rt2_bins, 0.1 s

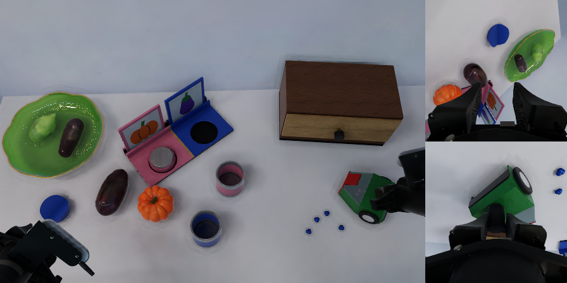R 313 -357 75, 49 13 -86, -24 97 1, 24. L 192 320 193, 64 12 -76, 51 68 53, 38. Camera 3 2 855, 49 1 -87, -1 -100 -2

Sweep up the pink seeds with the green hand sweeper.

0 130 127 132 128 128 128 232 128 128 128 128 128 128 159
